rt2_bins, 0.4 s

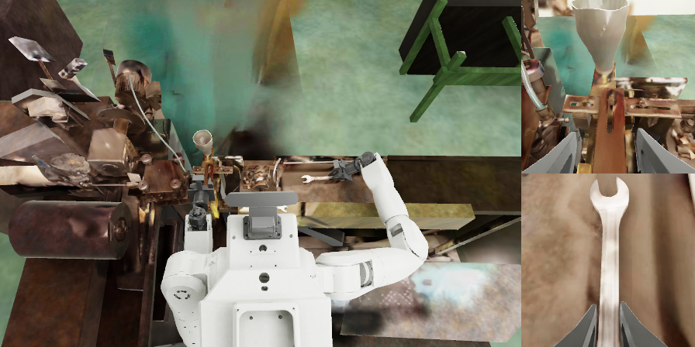R 545 -346 33, -6 71 -71, 100 8 0, 19. L 428 247 224, 93 4 -37, 4 -100 0, 47. Camera -135 2 1397, 46 0 -89, 0 -100 0

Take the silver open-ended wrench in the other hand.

0 125 148 164 131 115 132 255 120 109 140 149 125 101 115
